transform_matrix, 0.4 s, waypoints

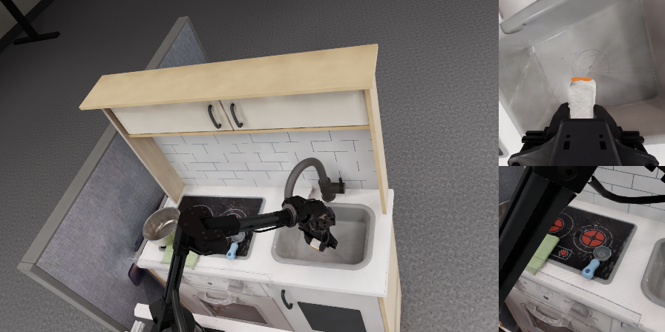R 293 -240 78, 6 22 -97, -32 -92 -23, 26. Camera -185 -508 952, 57 42 -70, 28 -91 -31
matrix: 0.945 -0.323 0.056 0.293 -0.327 -0.918 0.224 -0.240 -0.021 -0.230 -0.973 0.078; gripper: 0.026

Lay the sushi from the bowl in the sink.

matrix: 0.949 -0.310 0.064 0.300 -0.316 -0.924 0.214 -0.240 -0.007 -0.223 -0.975 0.050; gripper: 0.000
